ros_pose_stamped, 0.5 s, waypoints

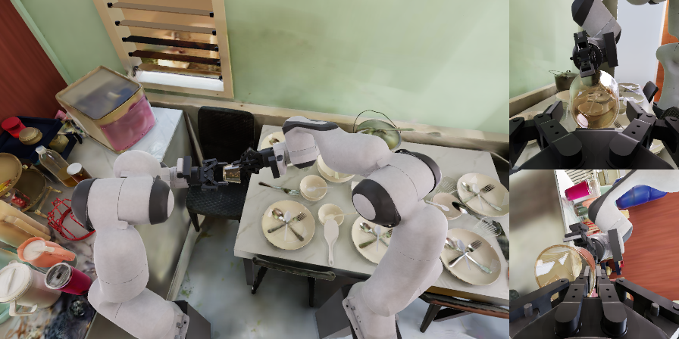R 490 70 237, -5 98 -21, 23 21 95, 7. L 480 116 197, -1 -100 0, -100 1 0, 85. Camera -172 43 1152, 57 -4 -82, -9 -100 -1
right_pose: {position: {x: 0.4900, y: 0.0701, z: 0.2371}, orientation: {x: -0.076, y: -0.773, z: -0.622, w: 0.094}}
right_gripper: {position: 0.0067}
left_pose: {position: {x: 0.4803, y: 0.1164, z: 0.1974}, orientation: {x: 0.499, y: -0.500, z: 0.497, w: 0.503}}
left_gripper: {position: 0.0849}

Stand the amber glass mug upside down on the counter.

right_pose: {position: {x: 0.4900, y: 0.0700, z: 0.2368}, orientation: {x: -0.076, y: -0.773, z: -0.623, w: 0.094}}
right_gripper: {position: 0.0000}
left_pose: {position: {x: 0.4800, y: 0.1060, z: 0.1986}, orientation: {x: 0.501, y: -0.500, z: 0.497, w: 0.502}}
left_gripper: {position: 0.0850}
